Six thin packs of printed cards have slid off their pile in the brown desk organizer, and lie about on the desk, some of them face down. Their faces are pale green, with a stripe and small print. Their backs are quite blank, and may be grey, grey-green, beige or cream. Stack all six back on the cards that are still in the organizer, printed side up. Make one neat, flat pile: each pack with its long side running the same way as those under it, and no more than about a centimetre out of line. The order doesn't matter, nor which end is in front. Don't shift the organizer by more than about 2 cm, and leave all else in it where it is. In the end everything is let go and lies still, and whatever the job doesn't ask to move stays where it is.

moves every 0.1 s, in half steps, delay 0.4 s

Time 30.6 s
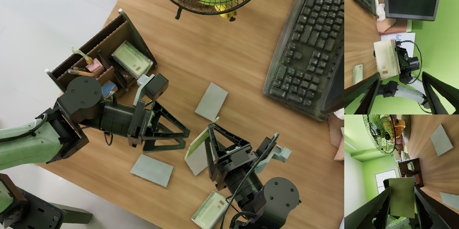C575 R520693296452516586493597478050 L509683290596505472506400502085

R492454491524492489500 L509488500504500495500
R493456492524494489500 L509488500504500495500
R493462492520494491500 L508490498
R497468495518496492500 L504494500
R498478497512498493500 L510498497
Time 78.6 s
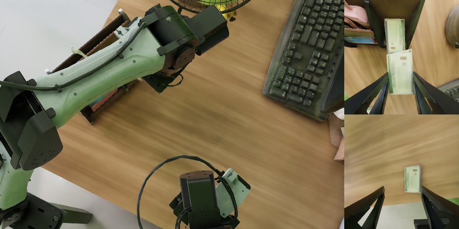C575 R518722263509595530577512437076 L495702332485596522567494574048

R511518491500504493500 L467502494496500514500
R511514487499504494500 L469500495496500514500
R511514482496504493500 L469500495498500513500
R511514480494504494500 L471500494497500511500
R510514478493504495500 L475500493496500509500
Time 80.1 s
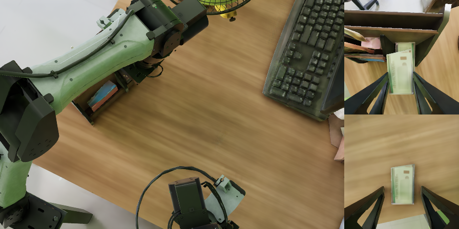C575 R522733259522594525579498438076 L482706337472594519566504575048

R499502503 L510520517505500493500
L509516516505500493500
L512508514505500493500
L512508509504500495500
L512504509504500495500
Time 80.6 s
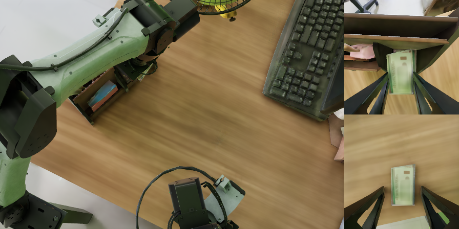C575 R522734259522594526578499438076 L480711340472594519566504575048

L512504509504500495500
L511504507
L511504507
L508504507
L506502503
L504502502
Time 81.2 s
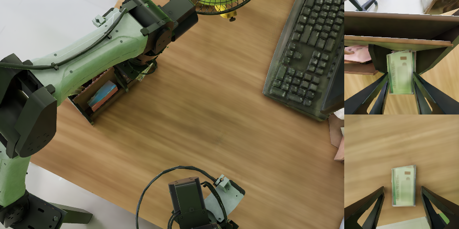C575 R522734260521594526578499438076 L480712341473594520566503575048

hold
hold
hold
hold
R499502498497500499465 L501502497498500501514
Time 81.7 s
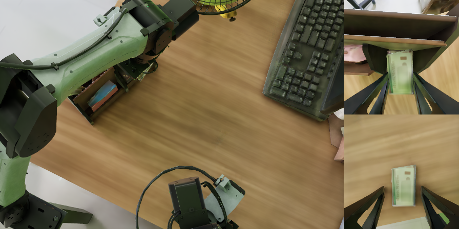C575 R522734260521594526578499438076 L481713342475594522567501575048

R499502498497500499465 L501502497498500501508
R501500497497500499481
R501500495497500499495
R501500495497500499495 L502488496
R501500495497500499495 L505472493
R501486495497500499505 L532456470
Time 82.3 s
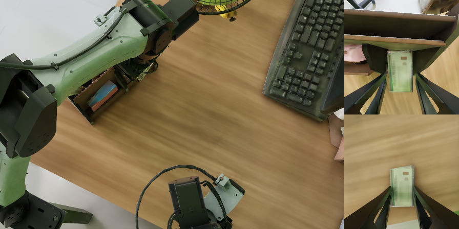C575 R522734260521594527578500438047 L481713342475594522567500575058

R501472495 L555448448
R497436506497494499500 L556444404496516500521
R491402524501490502500 L535446372492530502521
R472388569500466504500 L468442364490550503512
R459394597494442506500 L419420371494566497500
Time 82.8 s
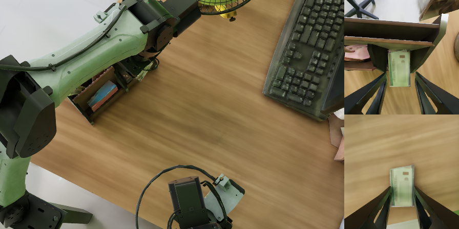C575 R522734259521594525578499438047 L483708341476594523567499575056

R447422613487422505500 L396410382496580493500
R440438624485410506500 L401412395499590489500
R435444627491402508500 L419432403500590493500
R432444631496400509500 L430448406502588499500
R433442633503398510500 L448466429499572503500
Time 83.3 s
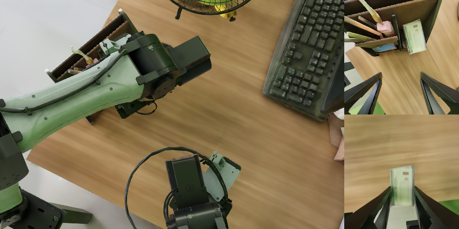C575 R519719267518595525585497448047 L484700319477594524582505557076

R431440634507398512500 L458476443499556505500
R432440631509398511500 L478492466496536505500
R429440630511396512500 L492502477496522505500
R427448627514400513500 L499504487497512502500
R424454622516404512500 L503504489497508499500
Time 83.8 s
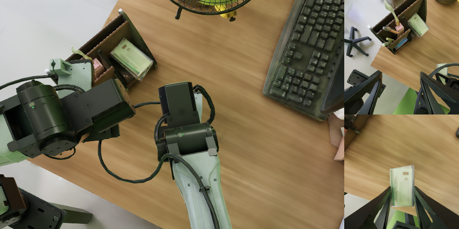C575 R508709295501598521600498506047 L464683300499594535600498508076

R424478605513426511500 L504504491496506498500
R422496589509444508500 L502502492496504498500
R427512562504466507500 L503500494
R427518549502478508500 L504498495
R438512533502488508500 L502498496
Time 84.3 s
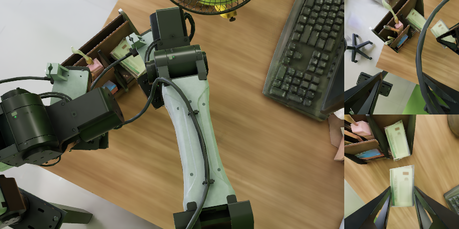C575 R496701323483596522580500560047 L461682297500594535600502497076

R451504528502494508500 L502500499
R470494520504496507500
R478488515505498509500
R482488508504498507500
R483488510504498507500
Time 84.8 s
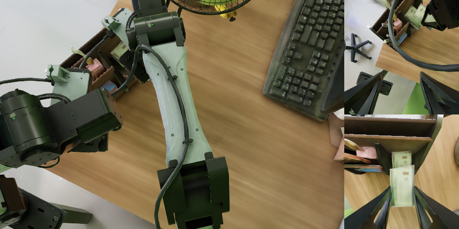C575 R486706335479596519568501573047 L462682296501594533600501495076

R481488511505498509500
R482490513507498508500
R483494510504500507500
R485494511506500506500
R486504512
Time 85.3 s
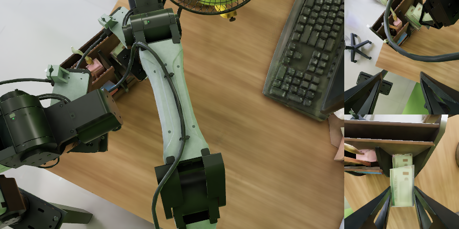C575 R485706336478596519568501574047 L461683296501594533600501495076

R488514516
R491526517
R491536517
R493536516
R495526515
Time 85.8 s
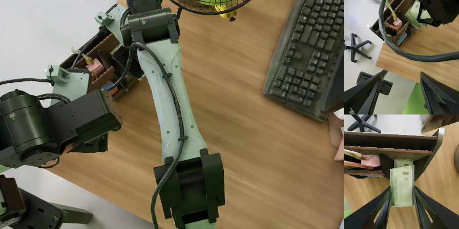C575 R483706337476595520567501574047 L461683296501594533600501495076

R497510511
R499500510
R500496507
R501496506
R500498504
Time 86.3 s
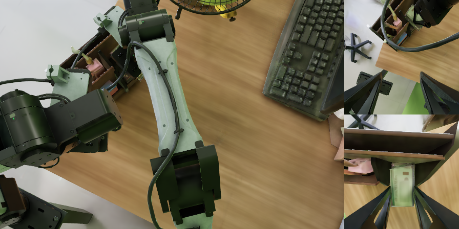C575 R481712340475595520567502575047 L461683296501594533600501495076

R500498504
hold
hold
hold
hold
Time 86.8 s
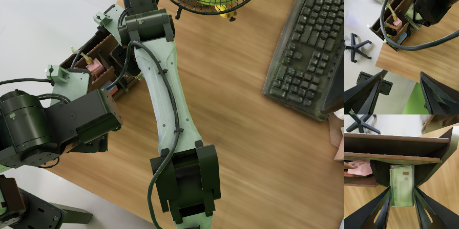C575 R480712341475595521567501574047 L461683296501594533600501495076

R500502500499500498514
R501502502499500498508
hold
R504504495
R507488489
